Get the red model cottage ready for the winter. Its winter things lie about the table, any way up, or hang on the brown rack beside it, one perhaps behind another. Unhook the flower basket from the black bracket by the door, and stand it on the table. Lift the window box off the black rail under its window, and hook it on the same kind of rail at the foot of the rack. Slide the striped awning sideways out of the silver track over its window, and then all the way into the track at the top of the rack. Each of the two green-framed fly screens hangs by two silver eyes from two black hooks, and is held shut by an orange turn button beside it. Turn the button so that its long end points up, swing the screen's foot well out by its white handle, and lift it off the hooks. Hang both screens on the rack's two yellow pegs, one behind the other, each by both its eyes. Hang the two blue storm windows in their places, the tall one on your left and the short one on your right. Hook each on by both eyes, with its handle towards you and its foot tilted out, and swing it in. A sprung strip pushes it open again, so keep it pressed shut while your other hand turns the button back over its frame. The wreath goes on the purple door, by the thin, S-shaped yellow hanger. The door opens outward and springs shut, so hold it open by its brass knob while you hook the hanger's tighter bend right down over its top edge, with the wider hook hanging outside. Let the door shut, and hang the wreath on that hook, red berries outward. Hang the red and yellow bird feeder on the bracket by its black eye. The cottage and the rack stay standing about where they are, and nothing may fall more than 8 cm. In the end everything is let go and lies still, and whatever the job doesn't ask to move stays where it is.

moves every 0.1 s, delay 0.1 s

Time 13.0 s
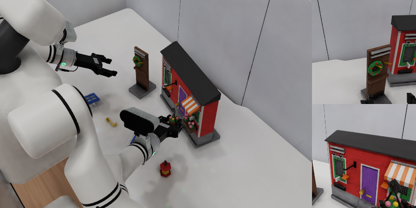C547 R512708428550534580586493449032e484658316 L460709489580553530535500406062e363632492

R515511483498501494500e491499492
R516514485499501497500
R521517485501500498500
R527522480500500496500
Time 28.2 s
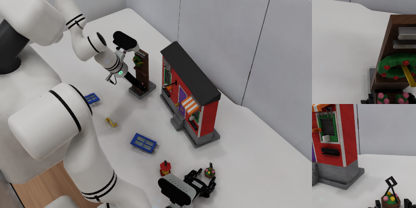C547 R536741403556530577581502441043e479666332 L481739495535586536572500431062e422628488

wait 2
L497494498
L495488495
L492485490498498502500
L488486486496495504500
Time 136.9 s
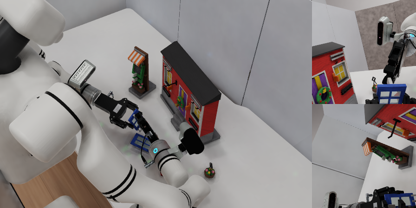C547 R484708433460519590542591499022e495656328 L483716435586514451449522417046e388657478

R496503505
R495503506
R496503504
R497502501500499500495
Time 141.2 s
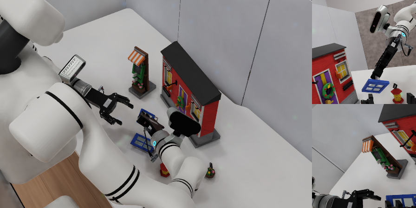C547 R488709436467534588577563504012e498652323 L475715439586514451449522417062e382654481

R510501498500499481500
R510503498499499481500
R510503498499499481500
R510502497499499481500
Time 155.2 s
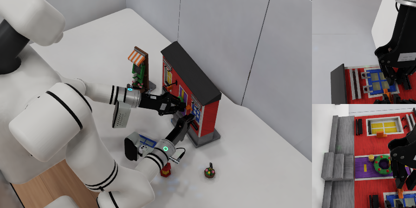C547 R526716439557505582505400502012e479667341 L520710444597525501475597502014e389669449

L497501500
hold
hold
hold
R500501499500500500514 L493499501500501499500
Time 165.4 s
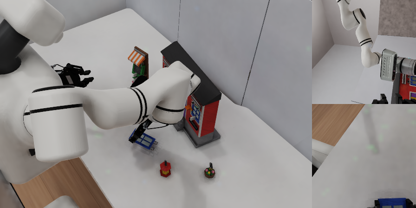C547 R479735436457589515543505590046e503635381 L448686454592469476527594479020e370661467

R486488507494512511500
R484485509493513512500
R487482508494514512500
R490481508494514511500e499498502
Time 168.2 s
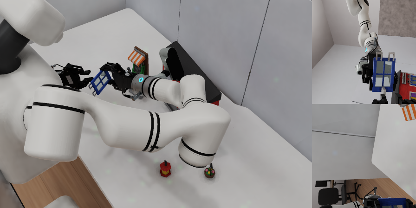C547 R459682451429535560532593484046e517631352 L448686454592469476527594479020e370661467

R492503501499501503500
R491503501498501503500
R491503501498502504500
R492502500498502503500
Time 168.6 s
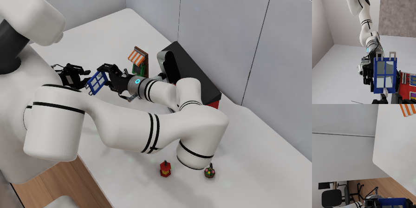C547 R457683451429534561528594481046e517633352 L448686454592469476527594479020e370661467

R494501499
R497499500
hold
hold
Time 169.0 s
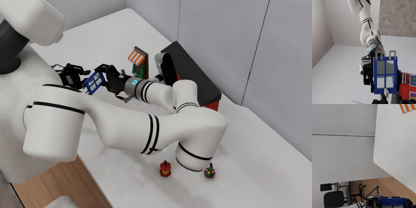C547 R455683451429533562526594479046e516634351 L448686454592469476527594479020e370661467

L505498499499501500500
L510497498498502500500
L507498499
L506498499
L507498499
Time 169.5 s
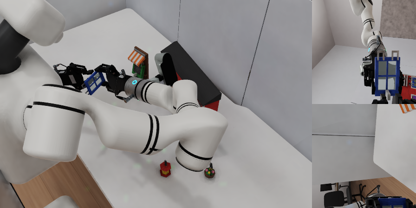C547 R455683451429533562526594479046e516634351 L451685453591468475527594477020e371660468

L508498498
L505499499
L504499500
L506499499
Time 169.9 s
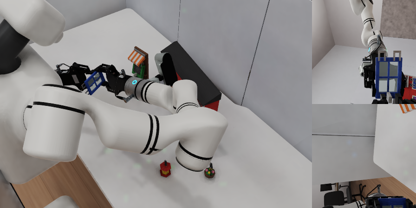C547 R455683451429533562526594479046e516634351 L453684453591468475526594477020e370660469

L507498499
L504499500
L502500501500500500495
L501500500500501500495
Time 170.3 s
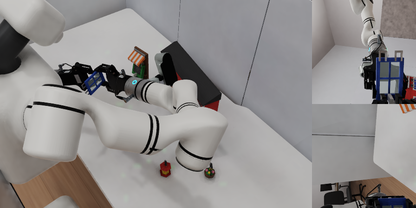C547 R455683451429533562526594479046e516634351 L455684452591468475526594477020e371659470

L500500500500500500495
L500500500500500500495
L500500500500500500495
L500500500500500500495
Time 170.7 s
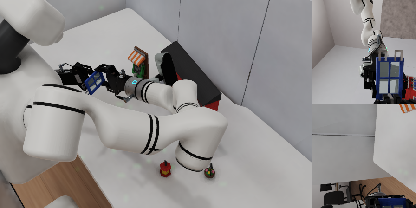C547 R455683451429533562526594479046e516634351 L455684452591468475526594476011e371659470

L500500500500500500495
L500500500500500500495
L500500500500500500495
L500500500500500500495
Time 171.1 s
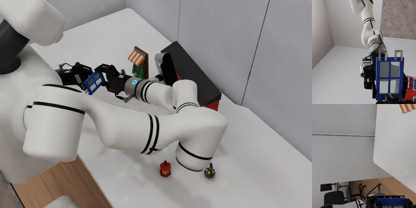C547 R455683451429533562526594479046e516634351 L455684452591468475526594476006e371659470

hold
L500500500500500500508
hold
hold
hold
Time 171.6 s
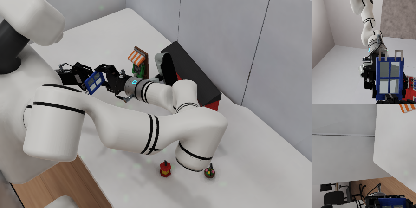C547 R455683451429533562526594479046e516634351 L455684452591468475526594476006e371659470

R500500500500500500516
R500500500500499500516
R500500500500500500512
hold
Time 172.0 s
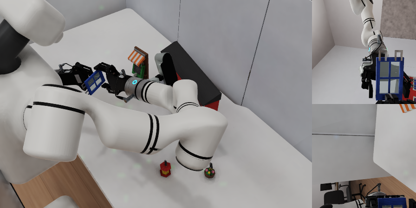C547 R455683451429534561526594479060e516634352 L455684452591468475526594476006e371659470

hold
hold
hold
R506498495
R511496491
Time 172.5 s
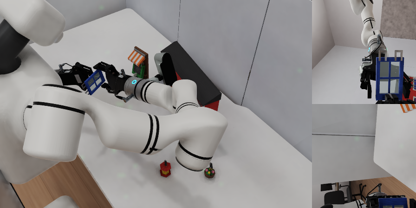C547 R455683451429533562526594479061e516633351 L455684452591468475526594476006e371659470

R518493487501500499500
R522492484501501498500
R522500492502504493495
R518507499504505487495
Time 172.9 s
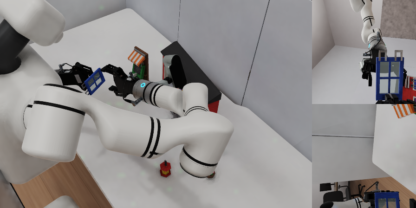C547 R462681446430535563528594480061e518630346 L455684452591468475526594476006e371659470

R516510502504506484495
R517512502504507484495
R518513502505507483495
R518513502505507483495
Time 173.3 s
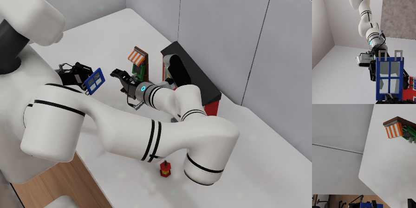C547 R470686447446544571547586482054e519627340 L455684452591468475526594476006e371659470

R517512502504507483495
R517512503504508483495
R517511503505507483495 L502501501498499501500
R517511503505506484495 L503503502496498502500
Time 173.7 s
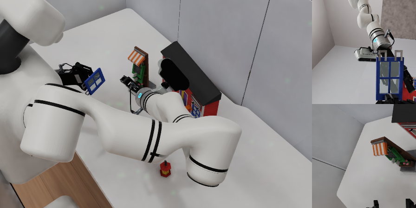C547 R478691448466551579565573481048e520624339 L456684452591468475526594476006e371659470

R517511503505507484495 L506506505492496504500
R515511504505507484495 L510508506489495505500
R513511504504507484495 L512510507487493506500
R513511504504507484495e489530497 L514511508485492506500
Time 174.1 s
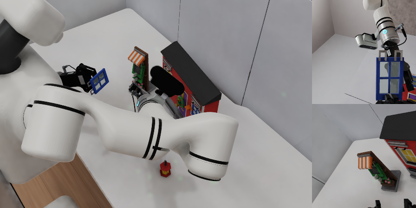C547 R486697450488551585579556477042e519626341 L459686454594471484522591466006e369659469

R512511504505506484495e483541488 L514512508484492507500
R514512503505509488495 L514512509484492507500
R516513504505508485495 L513512509483491507500
R514513504505507485495e470543489 L513512509484491508500
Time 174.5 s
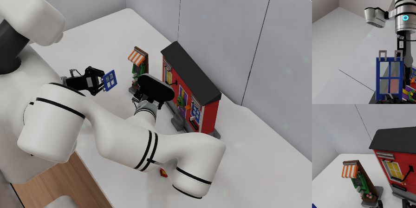C547 R494701451509545589589537473036e513639339 L465691458598479500519584448006e367660466

R514514503505508485495e462545485 L514512508484492508500
R516514502505509486495 L513513509484492507500
R515514503504508486495 L513513509484492507500
R514512504504508486495e462530500 L514512508483492507500
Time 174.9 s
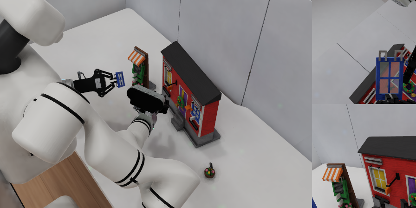C547 R501706452528534590592517465030e501654336 L471696461598491516517572432006e364660464

R509510503503506489495e465525499 L514512508483492507500
R507509501502504493495 L513513508484492507500
R504504501501502497495 L513513508484492507500
R501501501500501499495 L513512507483492507500e501502495
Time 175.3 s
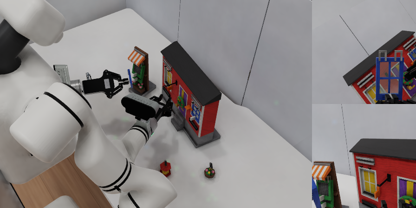C547 R505709453538526589591505459024e490662337 L476702464596506527519556420006e362660461

R498499501501500500495e490505495 L514512507483492507500e502503494
R499499501501500500495e489505494 L514512506483492507500
R500501499500501501495 L514512507483492507500
R500499500500500500495 L514512507483492507500
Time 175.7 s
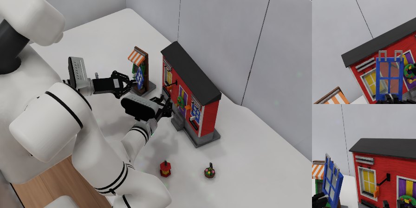C547 R505710453539526588591505459017e488663336 L482707467591524534523539411006e363662457

R498498501501500500495 L514511507482491506500
R500500500500500500495 L514511506481491506500
R500501500500500500495 L513511506482492506500e523505511
R501500500500500500495 L513509505485493505500e526503519
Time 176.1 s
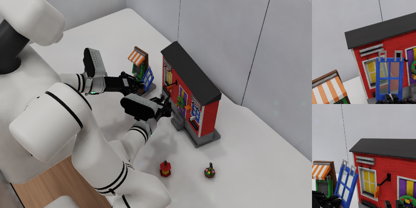C547 R505709453539526589591505459011e487663336 L487713470583542537531520407006e367665453

R501500500500500500495e493503496 L510505503491495503500
R500500500500500500495e493503496 L508504502492496502500
L507505502492497503500e517499515
L507504504493497503500e518498517
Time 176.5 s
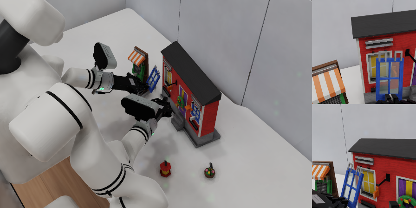C547 R505709453539526588591505459000e486664335 L491716472578551536537508408006e375666458

L507502503495497503500
L505502502496498502500
L505502501495498501500
L504504503495497502500
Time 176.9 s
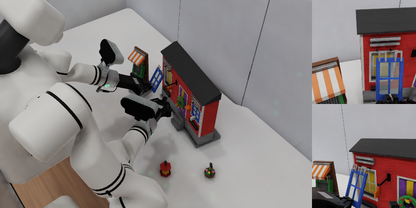C547 R505709453539526589591505459000e486664335 L493717473575557534541502409006e380665462

L503503503496498502500e512496513
L502501500e508496511
hold
hold
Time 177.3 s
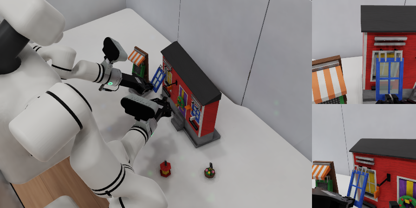C547 R505709453539526589591505459000e486664335 L494718473573560533543499410006e384664465

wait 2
L504500502501499499500
L508499504502498499500
L508499503
L507499503e509497508
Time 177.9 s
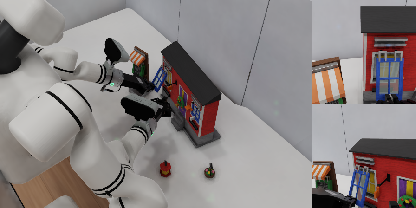C547 R505709453539526589591505459000e486664335 L496718474573559535544500410006e385665465

L505501503e508495510
L504501503
L502503502
L502503501
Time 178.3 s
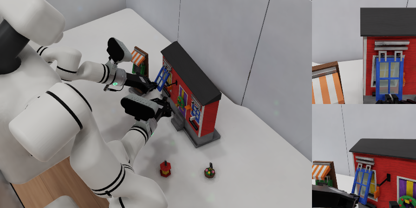C547 R505709453539526589591505459000e486664335 L497718475573559536544500410006e388664467

L502502500
L502501500e503497506
Le503496508
L500500502
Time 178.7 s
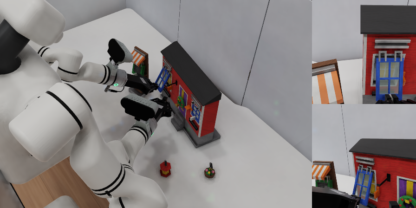C547 R505709453539526589591505459000e486664335 L498719475573559535544499410006e389663467

L501501502501498498500
L502502501502496497500
L503503499502495496500
L503503499502494496500
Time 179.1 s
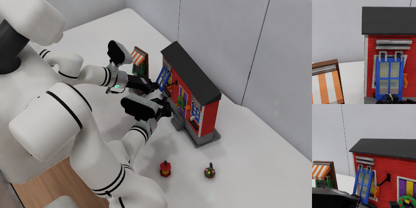C547 R505709453539526589591505459000e486664335 L499719476573556539547499412006e390664466

L503503499502496497500e510501496
L502502498502499498500e510498505
L502501500503502498500
L502502500502503497500
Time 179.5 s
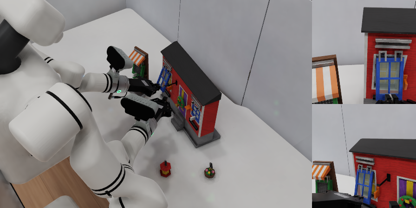C547 R505709453539526589591505459000e486664335 L500720475574551544551499414006e392665463

L502502503503504496500
L502503504504505495500e498495511
L502503503504505496500e500495512
L502501502504505497500
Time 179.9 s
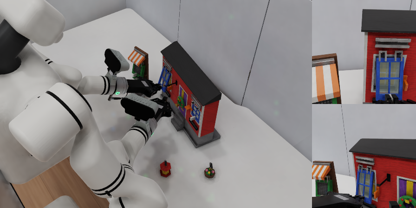C547 R505709453539526589591505459000e486664335 L501721477579544541547498412006e391664465

L503501501503503497500
L502502502503501496500
L504502502503501494500
L505502502504501493500
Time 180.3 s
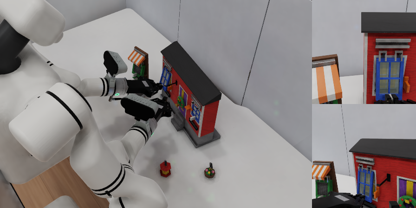C547 R505709453539526589591505459000e486664335 L502721478583538541544499410006e392664466

L504502502504501495500
L503501502504500496500e513500497
L502501501503500497500e510499499
hold
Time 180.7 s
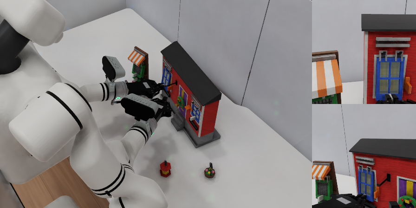C547 R505709453539526589591505459000e486664335 L504722478586529542544499410006e394665464

hold
hold
hold
R501504505500499501500 L502500500500500499500
R502509510499498502500 L504501501501500498500
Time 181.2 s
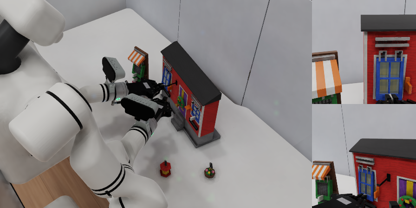C547 R505710454538526589591505459000e486664335 L504722479586528542544500410006e396665463

R505508517500499502500 L505501502502500497500
R507505520501500503500 L504501501
R505502518501500502500 L503501501501500498500
R504502515501500502500 L503500501
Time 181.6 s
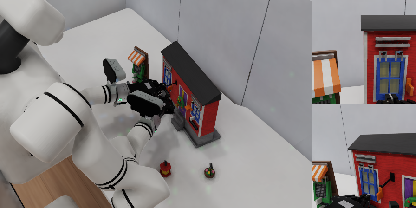C547 R507712460537527589591509460000e487664341 L506722479587524542544499410006e398665461

R502502509
R502500508500500499500 L502500500501500499500
R502500508 L502501500e509498500
R502499508500501498500 L502501500e509498501
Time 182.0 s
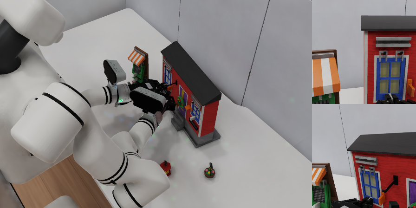C547 R508713464537527589591510460000e487664345 L506722480587523543544499410006e400665460

R502500507 L502500500500501499500
R501500508e503498513 L502500501
R502499508500501499500e504497513 L502501501501500499500
R500499505
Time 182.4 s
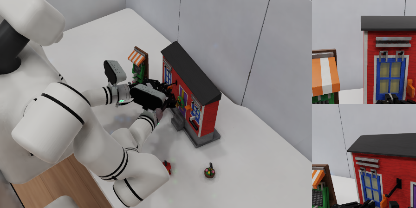C547 R509713467538526589591508458000e487664349 L507722480588521542544499410006e402665461

R499500502
hold
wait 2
R501501504
R502502507
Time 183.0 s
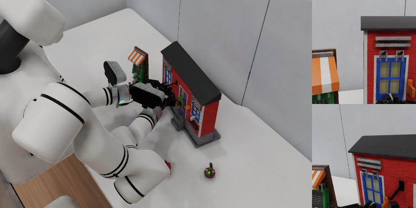C547 R509713468539526589591507458000e487664351 L507722480588520543544499410006e403665459

R503502509
R503501510
R501500508
R498500506
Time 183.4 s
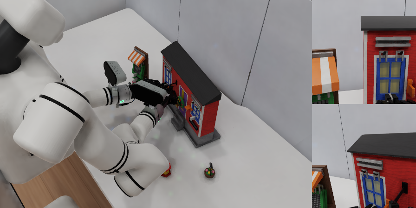C547 R510714471539526588591507458000e487663355 L507722480588520543544499410006e403665459

R497500506
R497500507e501497511
R497500505e502497510
R497500503
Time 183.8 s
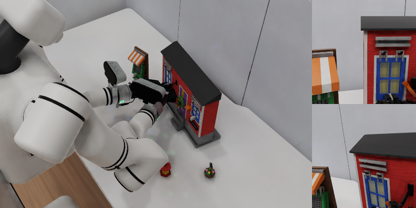C547 R509714473539526588590507458000e487663357 L507722480588520543544499410006e403665459

R498501502
R499502502
R499502501
R499503501
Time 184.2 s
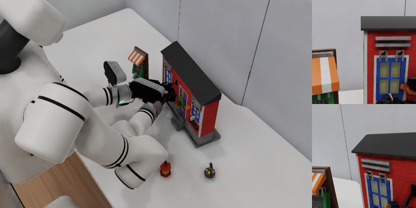C547 R509714474539526588590507458000e487662359 L507722480588520543544499410006e403665459

R499503500
R499503500
R499503500
R499503500
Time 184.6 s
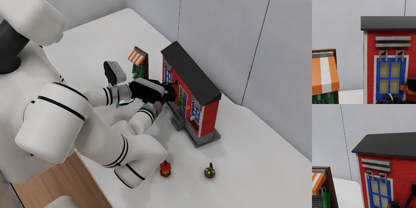C547 R509714474539525589590507458000e487662359 L507722480588520543544499410006e403665459

R499503499
R499503499
R498499499
R498495499
R498494496
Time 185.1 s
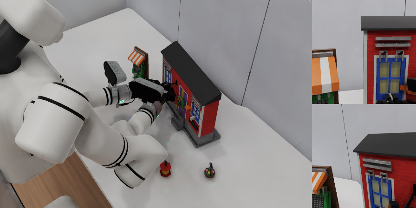C547 R508714474538526589591507459000e487663359 L507722480588520543544499410006e403665459

R500494493
R502495494
R502495494
R501495494
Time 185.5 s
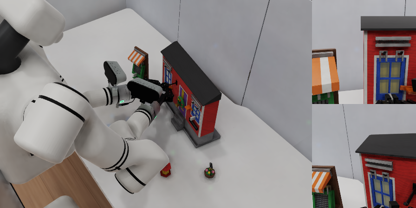C547 R507713472538526589591507459000e487663356 L507722480588520543544499410006e403665459

R501495493
R501495494
R503496496
R503497498
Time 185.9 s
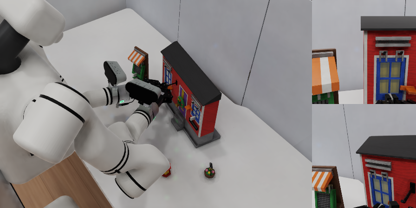C547 R506712470538526589591508459000e488663353 L507722480588520543544499410006e403665459

R503497499
R503497500
R504497500
R504497500
R503498500
